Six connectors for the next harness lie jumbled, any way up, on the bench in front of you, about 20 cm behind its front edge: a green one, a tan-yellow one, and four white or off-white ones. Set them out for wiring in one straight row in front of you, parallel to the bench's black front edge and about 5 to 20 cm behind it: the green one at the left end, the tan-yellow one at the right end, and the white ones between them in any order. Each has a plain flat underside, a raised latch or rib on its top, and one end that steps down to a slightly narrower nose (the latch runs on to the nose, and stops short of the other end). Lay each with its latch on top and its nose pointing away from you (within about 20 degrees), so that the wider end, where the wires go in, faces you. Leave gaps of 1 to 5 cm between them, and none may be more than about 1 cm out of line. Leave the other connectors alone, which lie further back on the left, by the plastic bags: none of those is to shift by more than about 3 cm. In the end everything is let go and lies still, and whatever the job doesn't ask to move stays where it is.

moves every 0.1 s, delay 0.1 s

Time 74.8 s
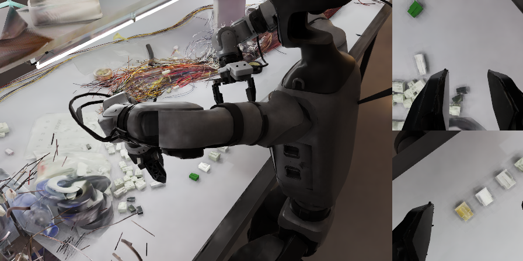C539 R526647446516580442403502475079e564586475 L487645383533594505524496403033e497581349

R494476485487553498500e554489498
R495478484488551499500e553493493
R495482486492538501500
R496486488494527501500
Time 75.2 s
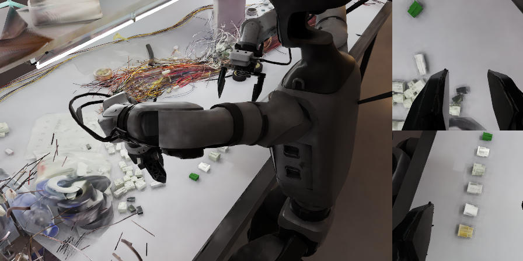C539 R524638443475571434407502537079e580582475 L487645383533594505524496403033e497581349

R499494492497513500500
R500498496498506500500
R500501498
hold
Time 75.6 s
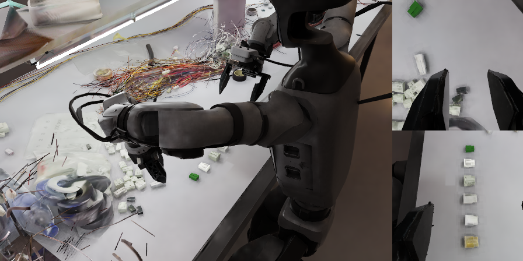C539 R523636441467569436412502548079e585581473 L487645383533594505524496403033e497581349

hold
hold
hold
hold
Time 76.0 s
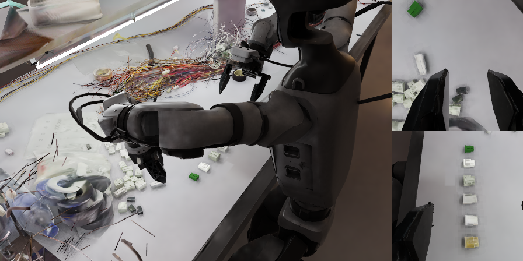C539 R523637441467569436412503548079e585581473 L487645383533594505524496403033e497581349

hold
hold
hold
hold
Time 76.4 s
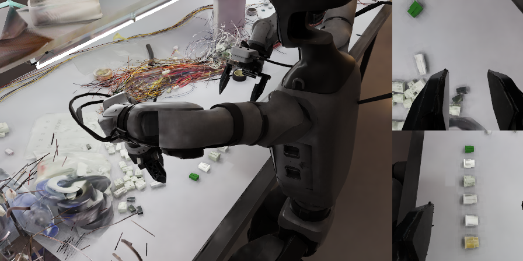C539 R523637441467569436412503548079e585581473 L487645383533594505524496403033e497581349

hold
hold
hold
hold
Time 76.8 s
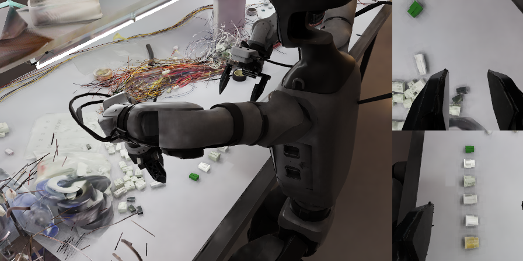C539 R523637441467569436412503548079e585581473 L487645383533594505524496403033e497581349

hold
hold
hold
